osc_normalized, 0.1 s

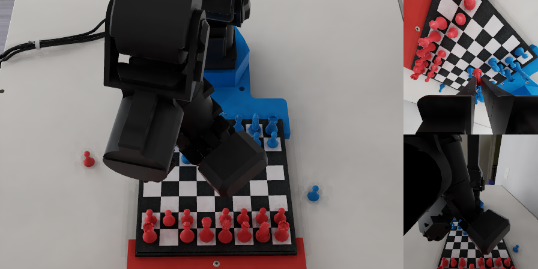R 180 -14 73, -13 23 -96, -82 -58 -3, 6. Camera 582 -33 659, -58 2 -81, 3 100 0

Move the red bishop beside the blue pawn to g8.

[0.062, -0.037, 0.020, -0.002, -0.005, -0.098, 0.89]
